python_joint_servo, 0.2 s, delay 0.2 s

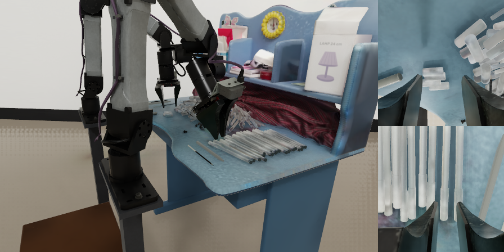R joints 27 96 57 -57 36 111, 269 -195 41, 19 -56 -80, -98 -18 -11, 20. L joints -11 95 58 -48 0 -75, 276 162 37, 9 -2 -100, 90 -43 9, 42. Camera -100 -725 291, 43 83 -34, 89 -46 0
right.servo_j([0.468, 1.673, 0.994, -0.991, 0.626, 1.931])
right.gripper.move(0.020)
left.servo_j([-0.188, 1.657, 1.014, -0.839, 0.001, -1.313])
left.gripper.move(0.042)

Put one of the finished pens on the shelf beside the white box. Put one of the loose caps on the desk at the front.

right.servo_j([0.466, 1.672, 0.991, -1.014, 0.623, 1.928])
right.gripper.move(0.019)
left.servo_j([-0.190, 1.659, 1.013, -0.839, 0.003, -1.315])
left.gripper.move(0.041)
